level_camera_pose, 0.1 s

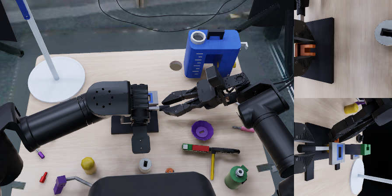R 67 855 507, -88 47 -5, -6 0 100, 24. L -37 852 469, -2 90 43, -100 0 -5, 33. Camera 906, 0 84 54, 100 0 0
R517714377412547495494500600024 L491713367498590543400500495033

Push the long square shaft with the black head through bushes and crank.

R517714377412548495495500600022 L491713367498591542400500495032
